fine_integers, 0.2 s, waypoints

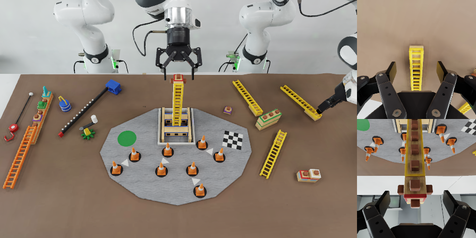R 456 -8 285, 71 2 -71, -1 100 1, 87. L 412 608 80, -16 -7 -98, 46 -89 -1, 72. Camera 1055 -45 890, -59 4 -81, 3 100 3
45574,-765,28467,-42,23573,211,8733,41249,60798,7963,30086,7263,-2646,7197

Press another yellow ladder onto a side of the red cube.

45341,-1017,28597,-35,23519,172,8756,41248,60801,7963,30086,7275,-2632,7147
